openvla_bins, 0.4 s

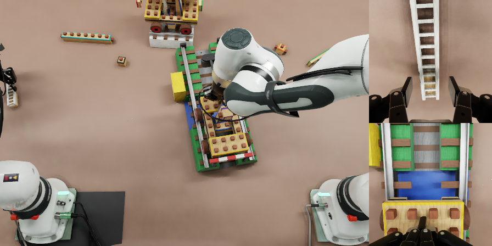R 126 -80 976, 0 35 94, 98 -16 6, 0. L -727 -133 1114, 10 60 80, 96 -27 8, 55. Camera 1035, -1 -35 -94

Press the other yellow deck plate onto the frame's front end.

125 123 123 132 126 129 0 128 128 128 128 128 128 160
